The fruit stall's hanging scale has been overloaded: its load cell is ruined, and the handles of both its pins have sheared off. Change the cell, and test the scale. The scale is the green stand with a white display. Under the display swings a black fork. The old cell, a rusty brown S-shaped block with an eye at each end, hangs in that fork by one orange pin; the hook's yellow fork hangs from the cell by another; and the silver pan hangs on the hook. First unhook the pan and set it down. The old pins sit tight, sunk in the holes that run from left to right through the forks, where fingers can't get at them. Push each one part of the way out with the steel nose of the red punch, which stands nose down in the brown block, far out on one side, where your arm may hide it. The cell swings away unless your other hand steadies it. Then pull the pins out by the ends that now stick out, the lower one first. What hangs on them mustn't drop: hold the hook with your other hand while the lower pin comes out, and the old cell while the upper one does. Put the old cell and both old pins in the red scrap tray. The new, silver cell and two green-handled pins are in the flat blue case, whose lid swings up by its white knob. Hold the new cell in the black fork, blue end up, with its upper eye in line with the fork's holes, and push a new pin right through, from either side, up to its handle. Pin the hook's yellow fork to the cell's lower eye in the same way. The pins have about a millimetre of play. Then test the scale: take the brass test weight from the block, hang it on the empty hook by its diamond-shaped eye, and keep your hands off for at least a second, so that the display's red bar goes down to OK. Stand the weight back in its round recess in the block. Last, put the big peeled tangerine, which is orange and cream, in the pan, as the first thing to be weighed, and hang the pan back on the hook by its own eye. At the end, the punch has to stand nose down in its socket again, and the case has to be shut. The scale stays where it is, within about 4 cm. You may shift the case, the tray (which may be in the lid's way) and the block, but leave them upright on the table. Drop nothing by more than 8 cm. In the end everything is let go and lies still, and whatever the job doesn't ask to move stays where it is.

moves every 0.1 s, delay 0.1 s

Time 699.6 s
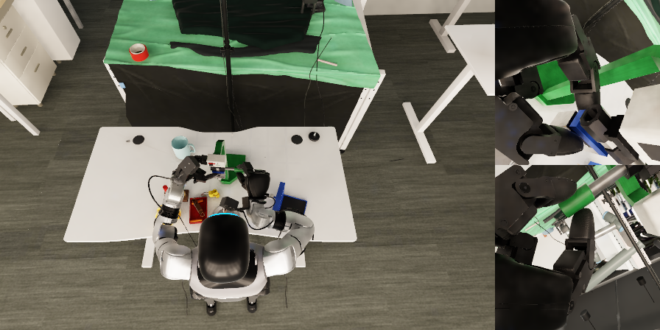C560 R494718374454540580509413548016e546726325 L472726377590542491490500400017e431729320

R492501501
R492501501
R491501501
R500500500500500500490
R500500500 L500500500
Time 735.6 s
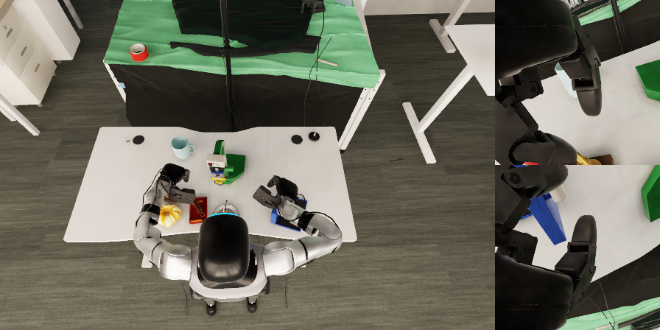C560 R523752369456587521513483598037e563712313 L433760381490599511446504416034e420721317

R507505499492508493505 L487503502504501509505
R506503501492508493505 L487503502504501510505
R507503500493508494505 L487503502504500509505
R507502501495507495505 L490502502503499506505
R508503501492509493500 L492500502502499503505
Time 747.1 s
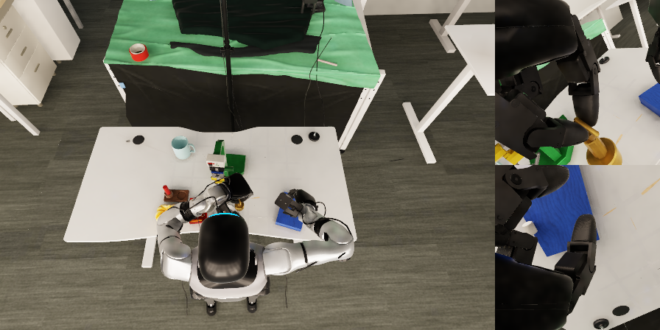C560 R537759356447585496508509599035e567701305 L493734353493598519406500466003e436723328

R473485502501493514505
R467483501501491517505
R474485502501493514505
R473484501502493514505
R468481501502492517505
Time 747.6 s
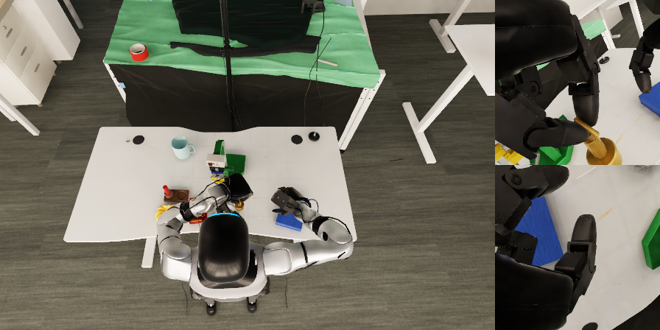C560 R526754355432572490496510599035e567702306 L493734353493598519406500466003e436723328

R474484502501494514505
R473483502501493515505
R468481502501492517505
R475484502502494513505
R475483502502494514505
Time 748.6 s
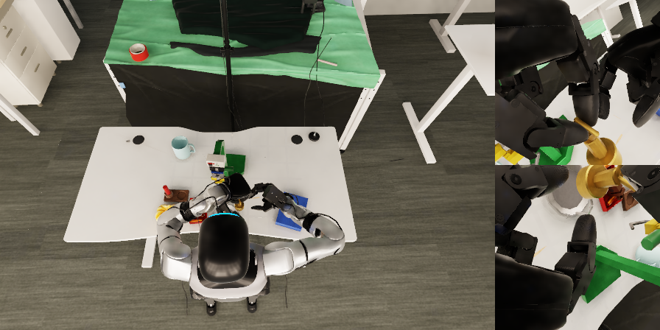C560 R504744355413542474473505596035e564711311 L493734353493598519406500466003e436723328

R481493498501497507500
R489494499501499504500
R490497498
R490498497
R489499497
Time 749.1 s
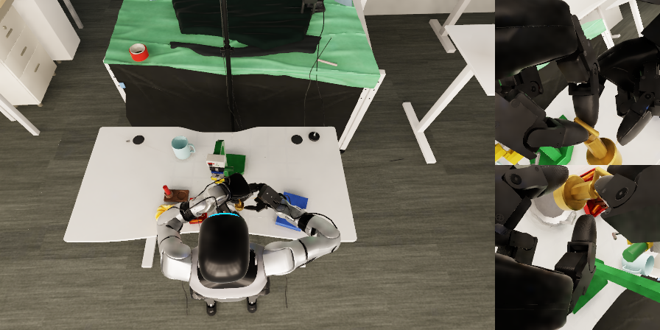C560 R498743354411536472471502596035e562714313 L493734353493598519406500466003e436723328

R489499497
R489499497
R490499496
R491498497
R493497498
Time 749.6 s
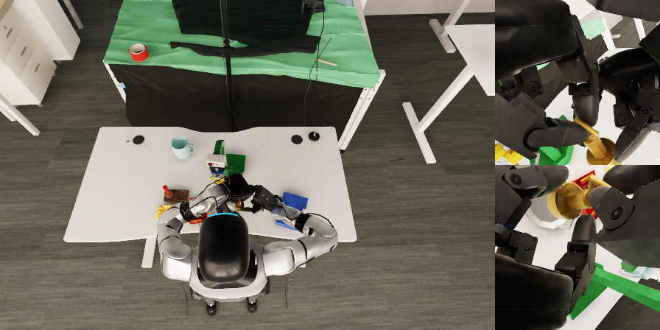C560 R495744353411536473472503596035e561716314 L493734353493598519406500466003e436723328

R495496498
R497495498
R497495498
R497496499
R497496499
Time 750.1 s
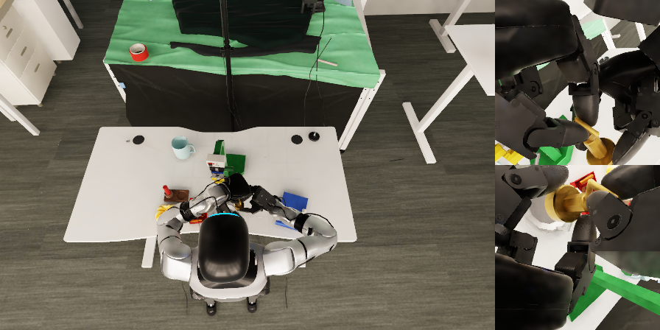C560 R494745353411536472471502596035e561717314 L493734353493598519406500466003e436723328

R498496499
R498497499
R499498500
hold
hold
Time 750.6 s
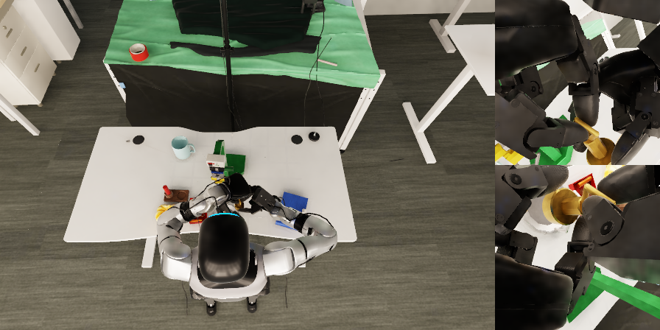C560 R493744353411535472470502595035e561717314 L493734353493598519406500466003e436723328

hold
R500499500500500500463
R500500500500500500463
R500500500500500500477
R500500500500500500490
R500500500500500500490
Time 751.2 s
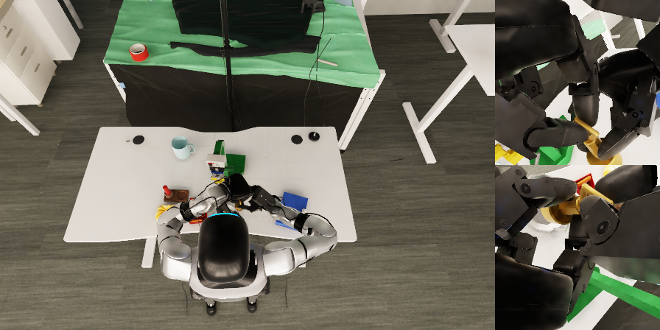C560 R493744353411535472470501595014e561717314 L493734353493598519406500466003e436723328

R500500500500500500490
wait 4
L500500500500500500529
L500500500500500500529
L500500500500500500522
L500501500500500500515
L500501500500500500511
L500501500500500500509
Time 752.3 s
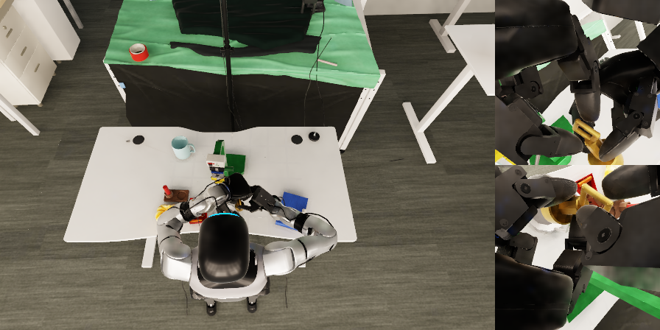C560 R493744353411536472470502595014e561717314 L493734353494598520406501466019e436723328

L500501500500500500507
L500501500500500500506
L500501500500500500506
L500501499500500501506
R500504500 L500489499500500501505
R500507500 L500477500500500500505
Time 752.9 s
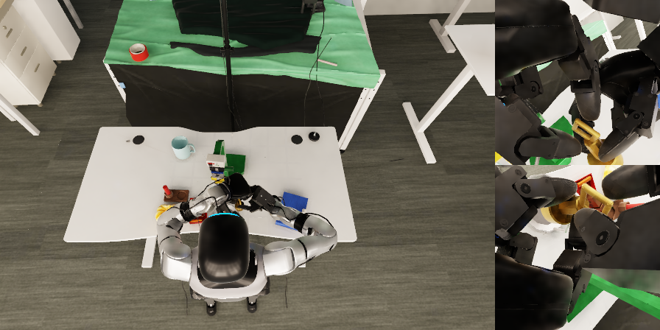C560 R493744353411535472470502595014e561717314 L493734353493598520406500466022e436722329

R501508500 L499476499499500499505
R502506500 L497483499498500499505
R511504501 L483493498499501500505
R519504502499500500490 L469498499499501500505
R521503503500501499490 L468501499500501500505
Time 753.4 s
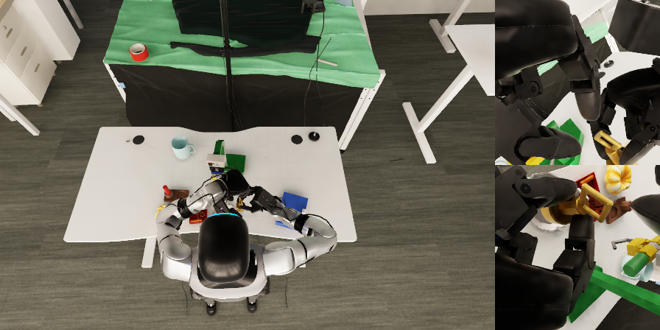C560 R495746353411535472470502596014e561718314 L489728353492598520406500465022e435720329

R508503511501505500490 L470499497500502498505
R496506517501508500490 L467500498500502498505
R491509520500510500490 L464500498500502499505
R489513525500512498490 L464499498500502499505
R486516529500514497490 L463499498500502499505
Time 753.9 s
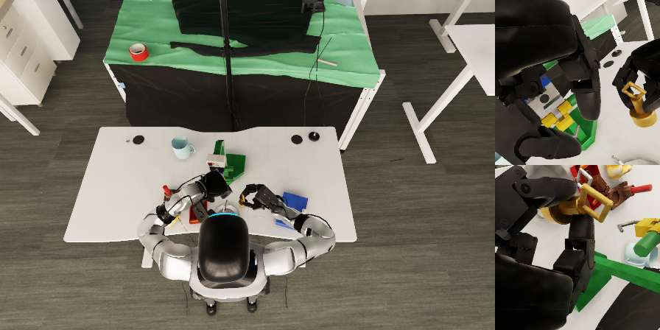C560 R496748358408534480480501598014e559720314 L473729353491598520406499465022e422719320

R484517530500515497490 L463500499500502498505
R486518528500515496490 L478498499500502498505
R488516525500513497490 L492497499500501498505
R490513522500510497490 L500497499500501498505
R492510518501508497490 L500498499499500499505
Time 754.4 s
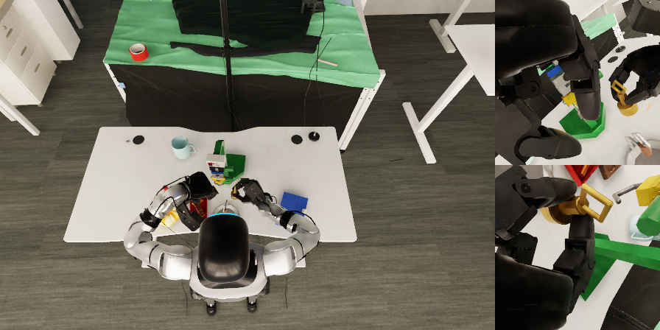C560 R488755370406535500500502600014e550728320 L462730352492597521406500466022e415717312

R494508515501507497490 L500499499499500499505
R496505509501504498490 L500499499499500499505
R495503506501502498490 L500499500499500499505
R492501505 L499499500499500499505
R490500504 L499500500499500500505
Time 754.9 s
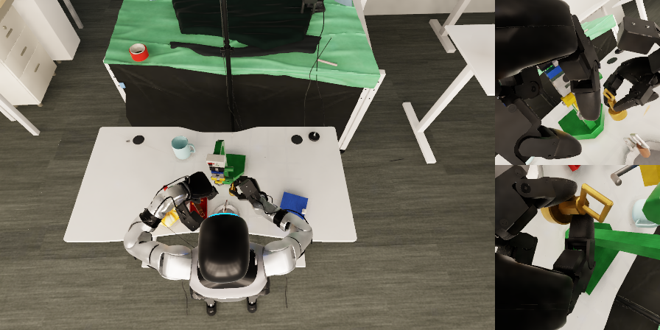C560 R485757375407536508509502600014e544730322 L462730352493598520406500467022e415717312

R491501504501500498490 L500500500500500500505
R491501503 L500500500500500500505
R490501503501501498490 L500500500500500500505
R493501502 L500500500500500500505
R496501501 L500500500500500500505
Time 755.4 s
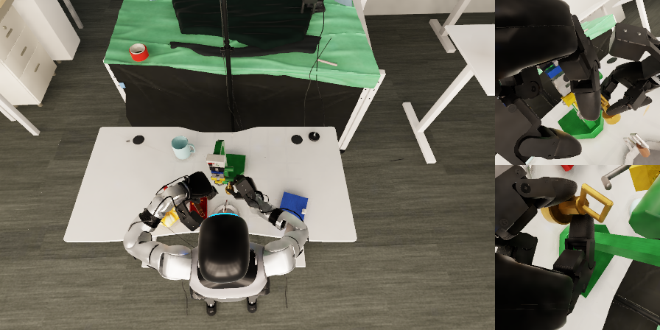C560 R482758376407537510511501599014e541731324 L462729352493598520406500467022e415717312

R497500500 L500500500500500500505
R496499499 L500500500500500500505
R496499499 L500500500500500500505
R496499499 L500500500500500500505
R497499499 L500500500500500500505
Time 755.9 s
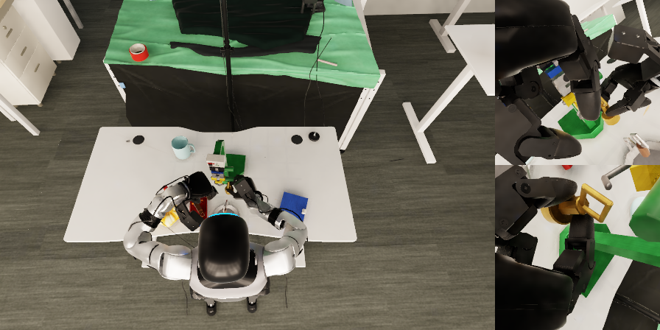C560 R482758376408538510512501599014e541731324 L462729352493598520406500467022e415717312

R498499500 L500500500500500500505
L500500500500500500505
L500500500500500500505
L500500500500500500505
L500500500500500500505
R494499500 L500500500500500500505
R488499501 L500500500500500500505
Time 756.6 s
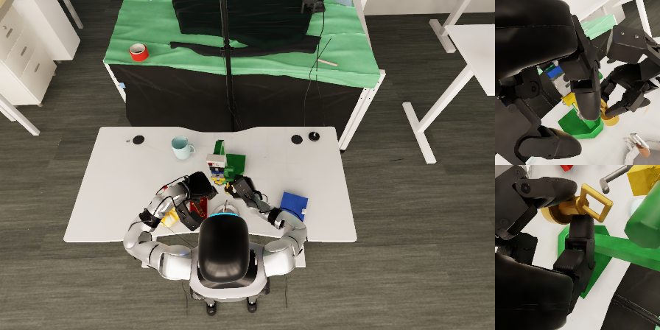C560 R481758376408538510510500599014e540731324 L462729352493598520406500467022e415717312

R486502502 L500500500500500500505
R487507503500500499490 L500500500500500500505
R491511504 L500500500500500500505
R491511503 L500500500500500500505
R494507502 L500500500500500500505
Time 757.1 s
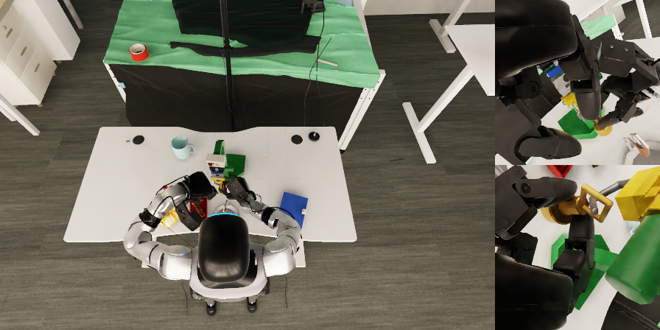C560 R474760377408538509510501600014e535732326 L462729352493598520406500467022e415717312

R497508502 L500500500500500500505
R497508501501500501490 L500500500500500500505
R498509501 L500500500500500500505
R498506500 L500500500500500500505
R500507499 L500500500500500500505
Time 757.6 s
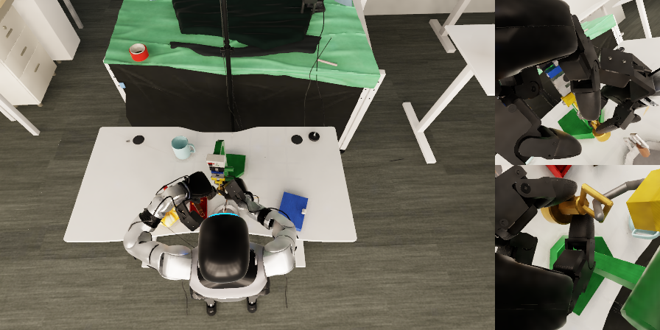C560 R473763378408538510510499599014e531734326 L462729352493598520406500467022e415717312

R501509499 L500500500500500500505
R500511498 L500500500500500500505
R501511498499500500490 L500500500500500500505
R502509498 L500500500500500500505
R502506498 L500500500500500500505
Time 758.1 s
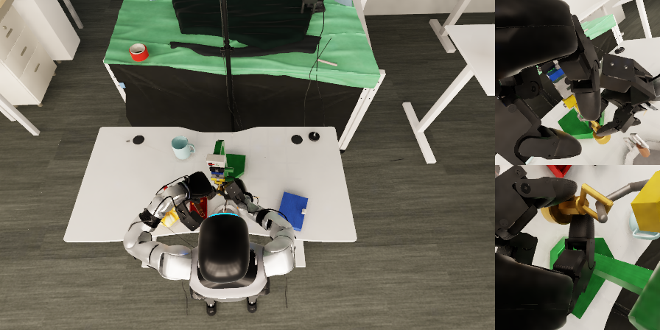C560 R472764378407537510510499599014e529734325 L462729352493598520406500467022e415717312

R501506497 L500500500500500500505
R501505497 L500500500500500500505
R501505497 L500500500500500500505
R501504497 L500500500500500500505
R501503498 L500500500500500500505
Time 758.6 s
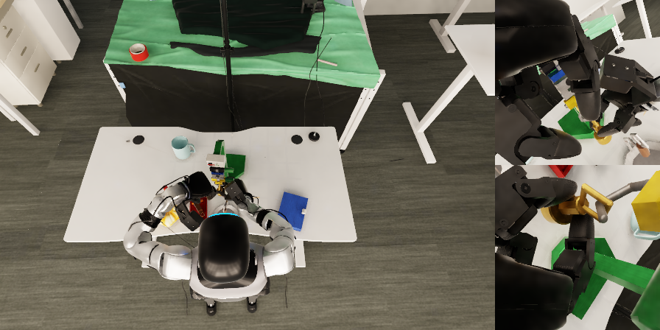C560 R472765378407537510510499599014e529735325 L462729352493598520406500467022e415717312

R500502499 L500500500500500500505
L500500500500500500505
L500500500500500500505
R500501500499500500529 L500500500500500500505
R500501500499500500529 L500500500500500500505
R501501500499500500521 L500500500500500500505
R501500500500500500515 L500500500500500500505
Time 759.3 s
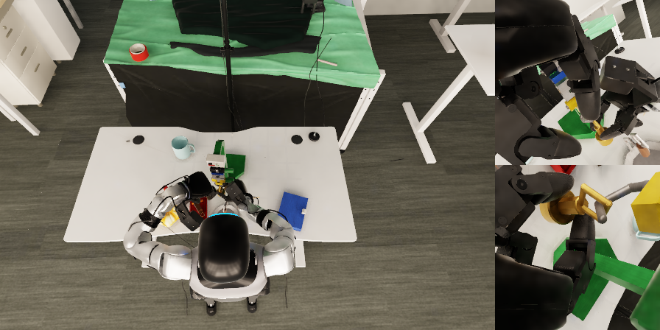C560 R472766377408537509510500600025e529735325 L462729352493598520406500467022e415717312

R500500500500500500511 L500500500500500500505
R499500500500500500508 L500500500500500500505
R500500500500500500507 L500500500500500500505
R501500501500500500506 L500500500500500500505
R500500500500500500505 L500500500500500500505
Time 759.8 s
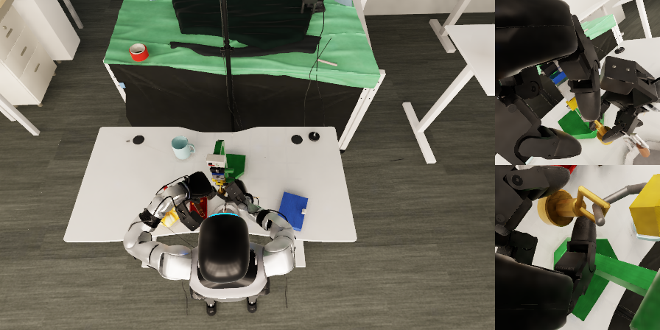C560 R473766377408537509510500600033e530735325 L462729352493598520406500467022e415717312

R500500500500500500505 L500500500500500500505
R505497500500500500505 L500500500500500500505
R509496499500500500505 L500500500500500500505
R509495498500500501505 L500500500500500500505
R505496498500500501505 L500500500500500500505
R505496499500500501505 L500500500500500500505
R507496500500500500505 L500500500500500500505
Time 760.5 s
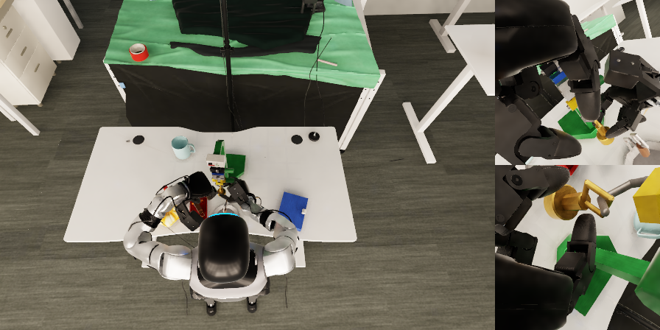C560 R475765377408537509509500600033e532734324 L462729352493598520406500467022e415717312

R508496500500500500505 L500500500500500500505
R507496499500500501505 L500500500500500500505
R506496499 L500500500500500500505
R504497500 L500500500500500500505
R502497501 L500500500500500500505
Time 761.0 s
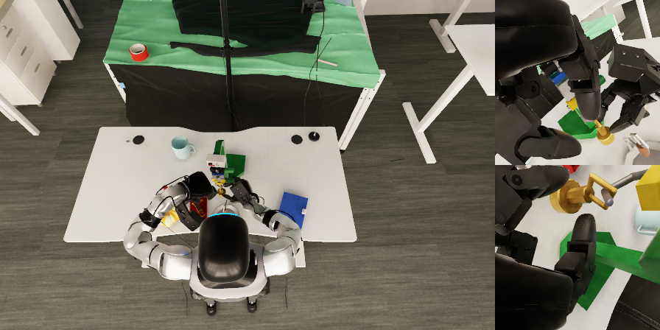C560 R478764376408537508509500600033e535734324 L462729352493598520406500467022e415717312

R501499501 L500500500500500500505
R501499501 L500500500500500500505
R502499501 L500500500500500500505
R502499501 L500500500500500500505
L500500501500500500505
L500500500500500500505
L500500500500500500505
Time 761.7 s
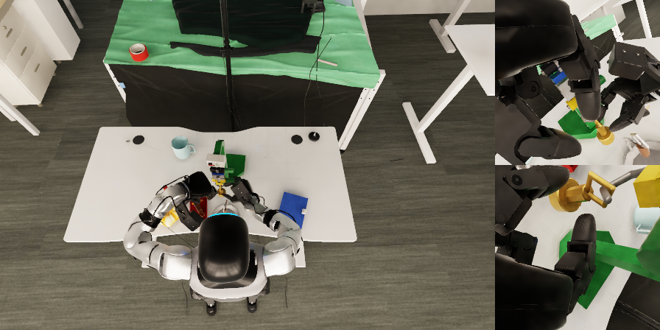C560 R478763376407537509509500600033e536734324 L462729352493598520406500467022e415717312

L500500500500500500505
L500500500500500500505
L500500500500500500505
L500500500500500500505
L500500500500500500505
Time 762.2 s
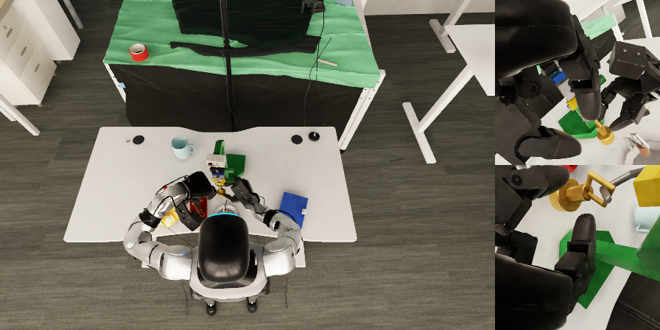C560 R478763376407537509509500600033e536734324 L462729352493598520406500466022e415717312

L500500500500500500505
L500500500500500500505
L500500500500500500505
R496502501 L500500500500500500505
R493503501 L500500500500500500505
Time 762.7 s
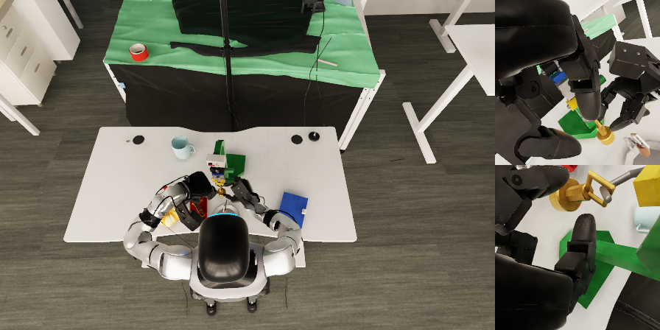C560 R478763376407537509509500600033e536734324 L462729352493598520406500466022e415717312

R493505502500502500500 L500500500500500500505
R492503502 L500500500500500500505
R492503503 L500500500500500500505
R493503502500500499500 L500500500500500500505
R494502502 L500500500500500500505
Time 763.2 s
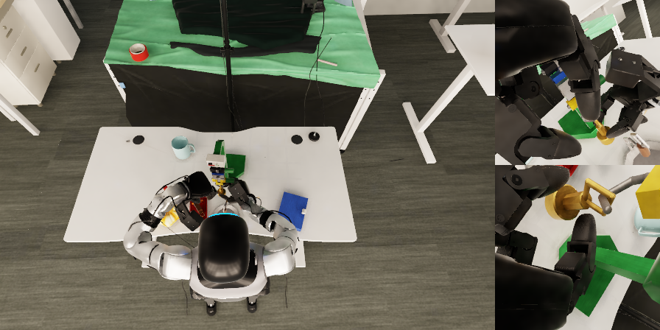C560 R475765377407535510511502599033e532735324 L462729352493598520406500466022e415717312

R496501501 L500500500500500500505
R497501501 L500500500500500500505
R497500500 L500500500500500500505
L500500500500500500505
L500500500500500500505
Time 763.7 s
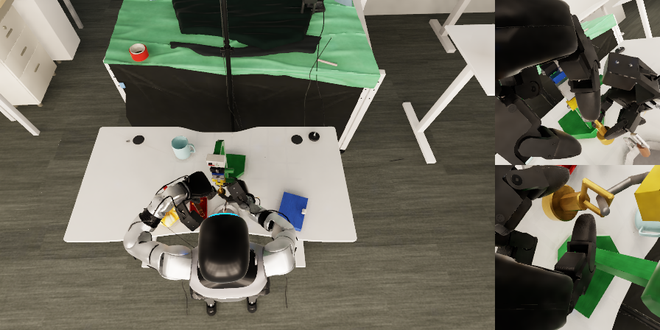C560 R474766377407536510511502599033e531735324 L462729352493598520406500466022e415717312

L500500500500500500505
L500500500500500500505
L500500500500500500505
L500500500500500500505
L500500500500500500505
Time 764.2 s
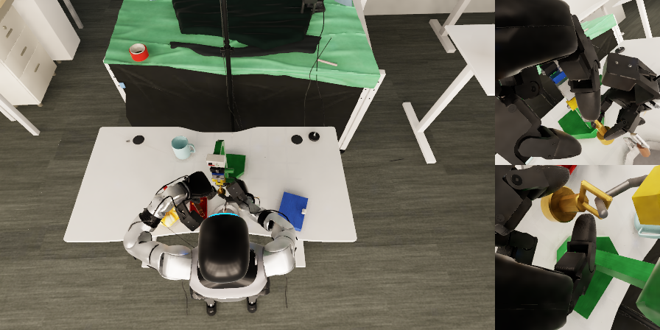C560 R474766377407536510511501599033e531735325 L462729352493598520406500466022e415717312

R500500500500500500465 L500500500500500500505
R500500500500500500465 L500500500500500500505
R500500500500500500477 L500500500500500500505
R500500500500500500490 L500500500500500500505
R500500500500500500490 L500500500500500500505
